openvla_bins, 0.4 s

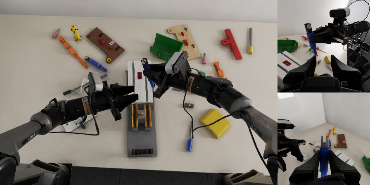R 33 -70 682, -84 -30 46, 52 -69 50, 20. L -21 2 669, 93 -26 25, 36 62 -70, 34. Camera 840, -1 -38 -93

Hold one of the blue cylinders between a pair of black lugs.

125 142 120 131 121 115 18 128 128 128 128 128 128 91
